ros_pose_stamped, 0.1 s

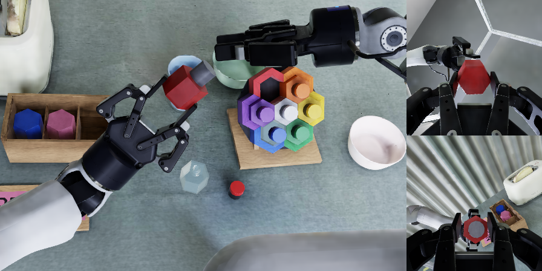R 422 36 357, 12 95 -28, 82 -25 -52, 40. L 398 95 287, 36 -66 66, 53 73 43, 54. Camera -24 178 845, 53 -17 -83, -11 -99 13
right_pose: {position: {x: 0.4218, y: 0.0360, z: 0.3571}, orientation: {x: -0.723, y: -0.342, z: -0.320, w: 0.508}}
right_gripper: {position: 0.0404}
left_pose: {position: {x: 0.3983, y: 0.0951, z: 0.2865}, orientation: {x: 0.307, y: 0.276, z: -0.204, w: 0.888}}
left_gripper: {position: 0.0536}

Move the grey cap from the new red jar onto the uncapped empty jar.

right_pose: {position: {x: 0.4197, y: 0.0400, z: 0.3529}, orientation: {x: -0.721, y: -0.346, z: -0.321, w: 0.507}}
right_gripper: {position: 0.0409}
left_pose: {position: {x: 0.3972, y: 0.0947, z: 0.2887}, orientation: {x: 0.300, y: 0.270, z: -0.205, w: 0.892}}
left_gripper: {position: 0.0123}
